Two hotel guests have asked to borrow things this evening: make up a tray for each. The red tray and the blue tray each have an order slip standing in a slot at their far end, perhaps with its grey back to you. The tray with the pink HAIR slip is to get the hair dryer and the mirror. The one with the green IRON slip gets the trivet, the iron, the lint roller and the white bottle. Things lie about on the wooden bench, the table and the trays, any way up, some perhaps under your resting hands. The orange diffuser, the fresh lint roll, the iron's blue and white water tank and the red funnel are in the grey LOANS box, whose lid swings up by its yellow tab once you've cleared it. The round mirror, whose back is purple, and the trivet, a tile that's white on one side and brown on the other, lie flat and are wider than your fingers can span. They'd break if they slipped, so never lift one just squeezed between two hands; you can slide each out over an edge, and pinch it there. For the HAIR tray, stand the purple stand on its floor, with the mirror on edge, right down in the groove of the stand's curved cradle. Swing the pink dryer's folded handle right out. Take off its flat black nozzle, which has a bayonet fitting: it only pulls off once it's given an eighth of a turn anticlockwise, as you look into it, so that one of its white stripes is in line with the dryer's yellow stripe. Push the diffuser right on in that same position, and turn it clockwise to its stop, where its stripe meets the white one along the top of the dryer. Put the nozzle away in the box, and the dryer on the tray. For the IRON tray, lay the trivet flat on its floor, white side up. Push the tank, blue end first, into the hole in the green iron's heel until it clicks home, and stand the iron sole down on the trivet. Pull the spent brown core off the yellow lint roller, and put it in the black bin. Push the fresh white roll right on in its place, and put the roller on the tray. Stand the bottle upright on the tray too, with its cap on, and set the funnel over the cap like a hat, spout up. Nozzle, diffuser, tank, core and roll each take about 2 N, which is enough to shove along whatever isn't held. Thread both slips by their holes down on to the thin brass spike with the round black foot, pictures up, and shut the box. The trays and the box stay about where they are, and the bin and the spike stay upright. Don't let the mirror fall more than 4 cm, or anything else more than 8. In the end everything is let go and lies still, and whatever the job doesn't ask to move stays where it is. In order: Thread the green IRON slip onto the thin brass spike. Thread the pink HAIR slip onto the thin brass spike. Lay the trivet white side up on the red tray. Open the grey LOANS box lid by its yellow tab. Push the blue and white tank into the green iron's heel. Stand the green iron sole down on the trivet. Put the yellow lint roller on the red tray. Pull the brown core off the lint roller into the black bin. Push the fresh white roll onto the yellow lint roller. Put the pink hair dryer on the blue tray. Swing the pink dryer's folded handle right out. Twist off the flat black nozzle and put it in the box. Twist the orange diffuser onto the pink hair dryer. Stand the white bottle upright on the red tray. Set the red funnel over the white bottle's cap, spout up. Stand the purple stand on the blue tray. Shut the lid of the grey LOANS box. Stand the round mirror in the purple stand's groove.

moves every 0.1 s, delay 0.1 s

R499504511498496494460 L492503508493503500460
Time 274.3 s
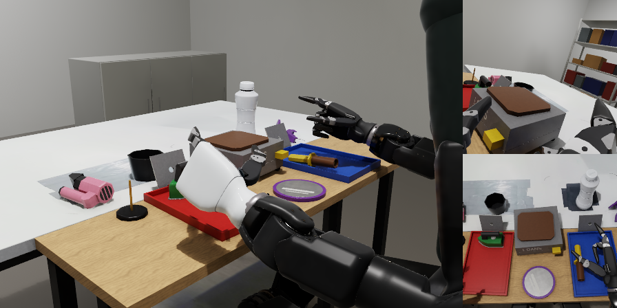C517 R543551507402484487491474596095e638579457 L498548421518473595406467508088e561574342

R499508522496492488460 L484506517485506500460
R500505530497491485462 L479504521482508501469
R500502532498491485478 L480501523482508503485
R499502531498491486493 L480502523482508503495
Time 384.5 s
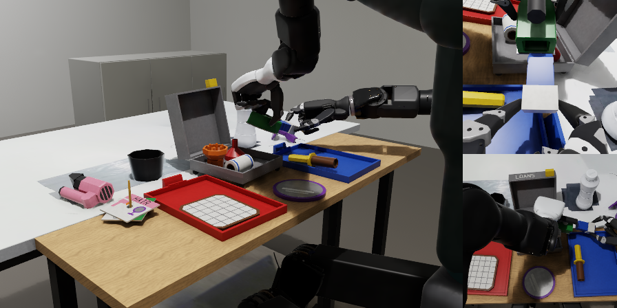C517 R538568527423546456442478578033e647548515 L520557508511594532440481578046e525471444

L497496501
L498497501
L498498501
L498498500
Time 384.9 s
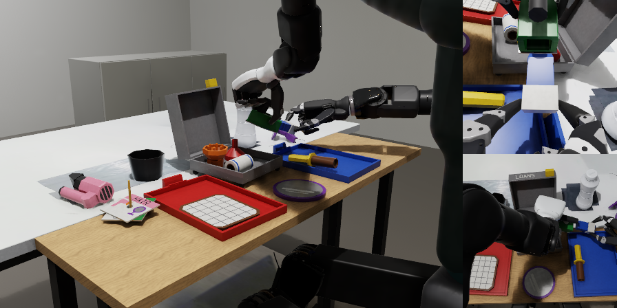C517 R538568527423546456442478578033e647548515 L519557509510594532441480578046e527470445

L498498500
hold
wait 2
R498498498501499499490
R496497496
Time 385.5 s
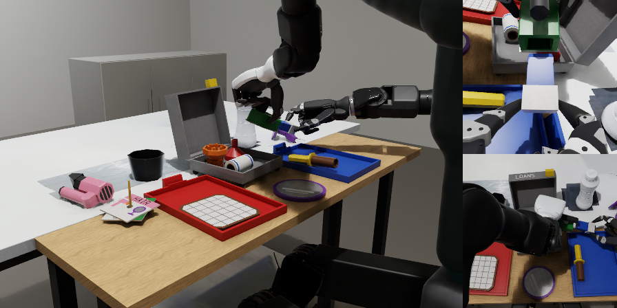C517 R538568527423546456442478578033e647548515 L519556509510594533440479578046e527470445

R495496495
R495497494
R496498495
R498499498
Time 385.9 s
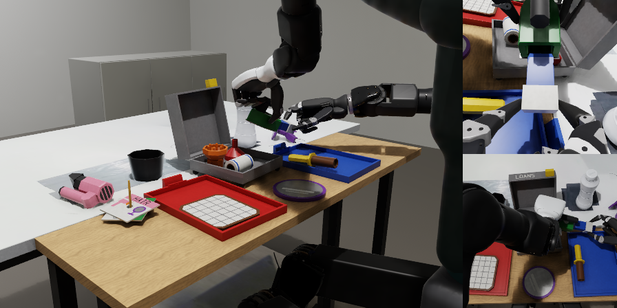C517 R537566526424547455441478578033e646548515 L519556509510594533440479578046e527470445

hold
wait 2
R498499498
R496498496
R495497496
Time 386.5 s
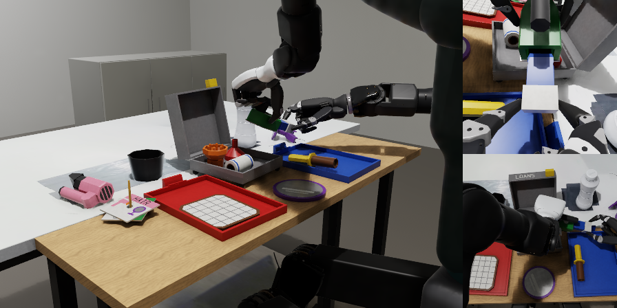C517 R536566525424547455441478578033e645548515 L519556509510594533440479578046e527470445

R495497496
R494497495
R495497495
R495497495
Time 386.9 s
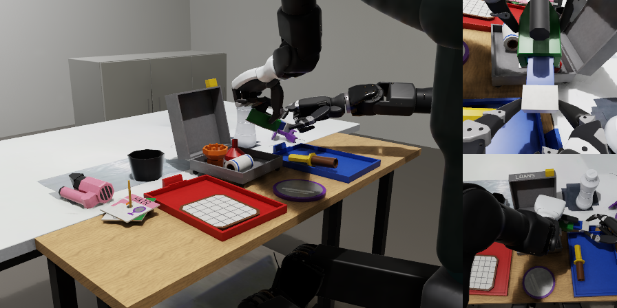C517 R534565524424547455441478578033e644548515 L519556509510594533440479578046e527470445

R495497495
R495497495
R495497495
R494497495
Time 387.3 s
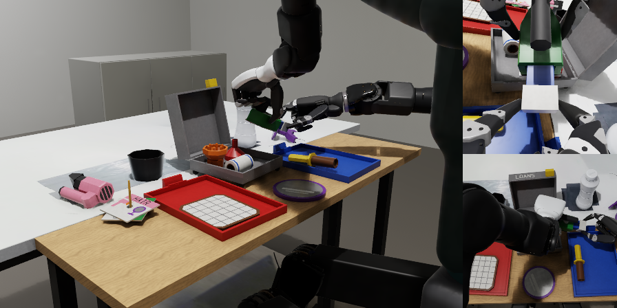C517 R532564522424547455441478578033e643549515 L519556509510594533440479578046e527470445

R495497495e496495504
R497498497e498495504
R499498499
R500498500 L502500501
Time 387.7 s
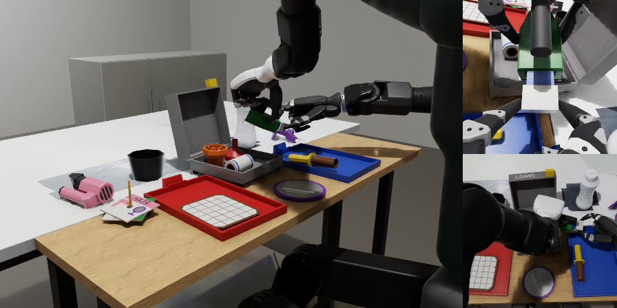C517 R531564520424547456441478578033e642548515 L518556508509594532440479577046e527470444

R500498500
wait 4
R498498498
R496497496
R495497494
R495496494
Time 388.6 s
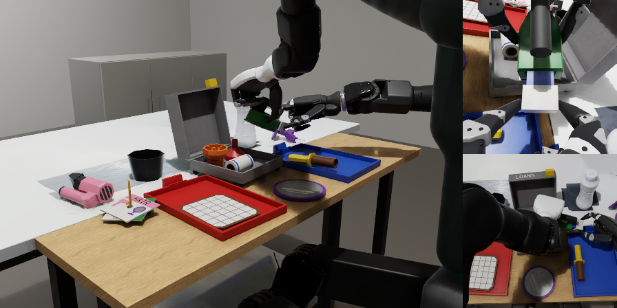C517 R531564521424548456441478578033e641548516 L518556508509594533440479577046e526470444

R493496493
R493496493
R493495492e495496503
R492494490e494495504 L503500501
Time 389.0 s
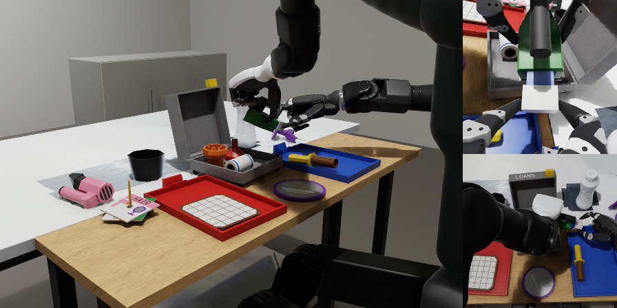C517 R529564520424548457442479579033e641547516 L517556508508594533440479577046e526470444

R500500500500500500490 L504500502
R500500500 L505500502
L505500502
R499500498 L504501501
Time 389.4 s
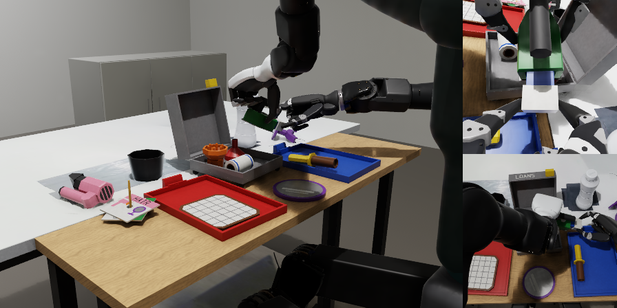C517 R529564520424549457442479579033e640546517 L517556508508594533439479577046e526470444

R499500498 L504500501
R499498496 L503500501
R499496494499499500490 L503500501
R497495493 L503500501
R494494491 L502500501
R494494492 L502500501
